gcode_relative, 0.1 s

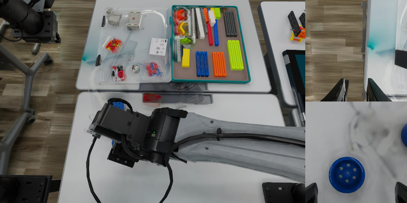R 142 86 54, 13 43 -89, 96 -29 0, 84. L 413 302 142, 30 1 -95, 2 -100 -1, 25. Camera 53 -5 553, 37 2 -93, 2 -100 -1

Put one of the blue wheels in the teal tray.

T1 G91 G1 X0.1 Y0.8 Z-6.0 A0.0 B-0.1 C0.1 S83.7
T2 G91 G1 X0.0 Y0.0 Z0.0 A0.0 B0.0 C0.0 S25.7
